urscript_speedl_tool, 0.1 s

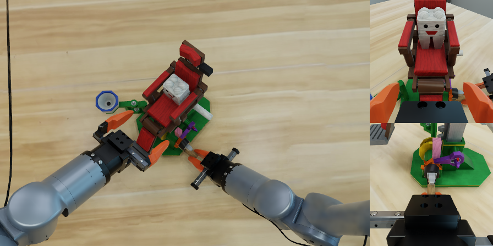R 20 735 150, -59 64 49, 64 0 77, 13. L -75 597 174, 58 48 66, 75 -1 -66, 85. Camera 756, 0 95 30, 100 0 0

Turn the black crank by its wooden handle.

speedl(in_tool([0.001, -0.018, 0.003, 0.05, -0.02, -0.03]), a=5) # right
rq_move(223) # right
speedl(in_tool([0.000, 0.000, 0.000, 0.00, 0.00, 0.00]), a=5) # left
rq_move(13) # left
